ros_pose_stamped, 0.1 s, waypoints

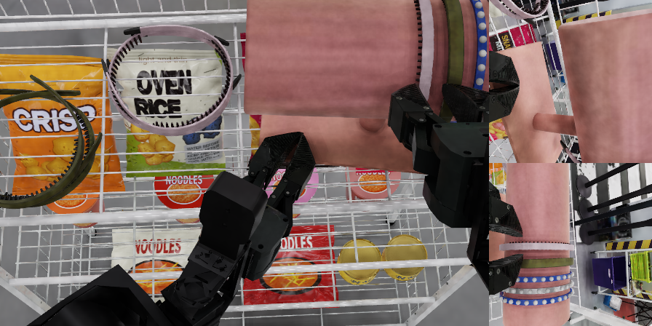R 520 -147 203, 76 4 -64, 1 -100 -5, 24. L 558 -46 17, 83 -46 -32, -48 -88 0, 0. Camera 230 19 772, 37 -1 -93, -2 -100 0
right_pose: {position: {x: 0.5201, y: -0.1470, z: 0.2032}, orientation: {x: -0.906, y: 0.005, z: -0.422, w: 0.025}}
right_gripper: {position: 0.0241}
left_pose: {position: {x: 0.5575, y: -0.0465, z: 0.0167}, orientation: {x: 0.786, y: -0.202, z: 0.566, w: 0.147}}
left_gripper: {position: 0.0000}

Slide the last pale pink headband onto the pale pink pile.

right_pose: {position: {x: 0.5331, y: -0.1459, z: 0.1903}, orientation: {x: -0.907, y: 0.004, z: -0.420, w: 0.024}}
right_gripper: {position: 0.0253}
left_pose: {position: {x: 0.5533, y: -0.0463, z: 0.0067}, orientation: {x: 0.792, y: -0.210, z: 0.555, w: 0.145}}
